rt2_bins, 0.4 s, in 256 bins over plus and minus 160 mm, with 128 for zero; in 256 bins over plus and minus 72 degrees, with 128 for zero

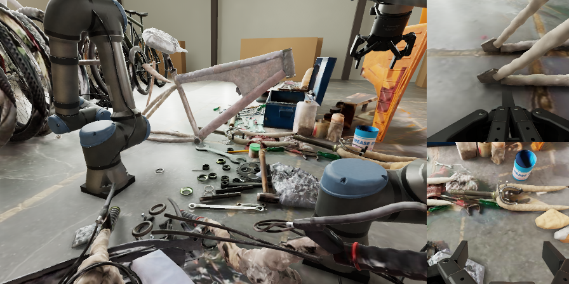R 377 -453 436, 48 -2 -88, -1 -100 2, 87. L 364 669 88, 79 6 -62, 8 -100 0, 0. Camera -500 -259 477, 85 36 -38, 38 -92 0

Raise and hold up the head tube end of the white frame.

0 128 128 128 128 128 128 0 135 128 117 128 128 128 255
